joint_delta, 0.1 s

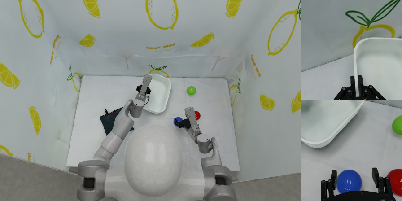R joints -26 15 -4 -125 1 42 19, 380 -146 90, 72 35 -60, 43 -90 -1, 65. L joints -18 10 33 -88 -23 42 24, 578 78 101, 83 -10 -54, -22 -96 -15, 5. Camera -43 8 1288, 40 2 -92, 5 -100 -1

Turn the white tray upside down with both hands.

R607515486548504552528493 L455525555474544559498495
